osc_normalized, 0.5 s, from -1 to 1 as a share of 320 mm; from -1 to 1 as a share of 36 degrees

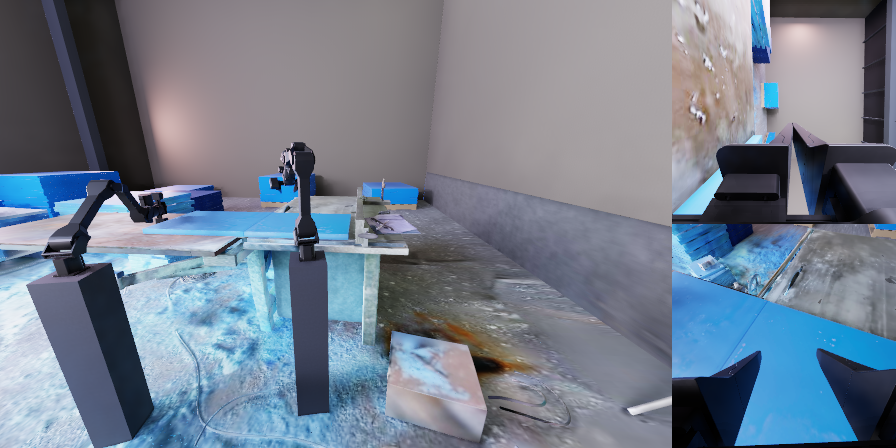R 439 -313 199, 70 15 -70, 20 -98 0, 65. L 656 423 98, 100 7 3, -3 -1 100, 0. Camera -842 -387 378, 95 -14 -28, -15 -99 0

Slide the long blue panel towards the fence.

[0.000, 0.000, 0.000, 0.000, 0.000, 0.000, -0.50, -0.006, -0.021, -0.001, -0.001, 0.003, -0.020, 1.00]
